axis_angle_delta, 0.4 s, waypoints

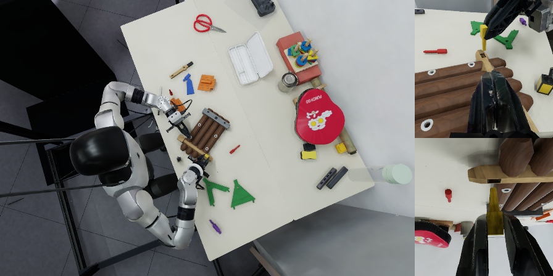R 271 -67 76, 59 39 -71, -55 84 1, 14. L 237 46 79, 27 -95 -17, -96 -27 0, 0. Camera 240 -160 1040, 7 17 -98, 93 -37 0

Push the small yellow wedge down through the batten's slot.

right position: 0.3 0.1 -0.4; rotation: -0.14 -0.80 -0.58 0.7; gripper: 0.0
left position: 0.0 0.0 -0.1; rotation: 0.86 0.51 -0.03 0.2
